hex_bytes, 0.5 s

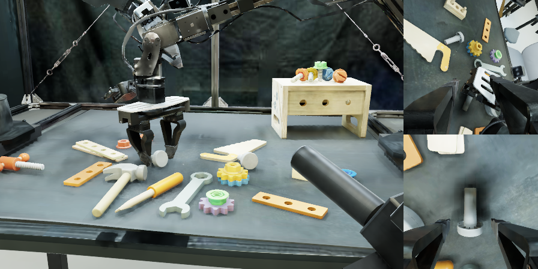R -82 249 717, -1 100 1, 65 0 76, 52. L -54 76 850, 59 53 -61, -21 -62 -75, 34. Camera 270, 0 27 96, 100 0 0

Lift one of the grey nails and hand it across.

8068077FD8008008003CB800800800800800800713
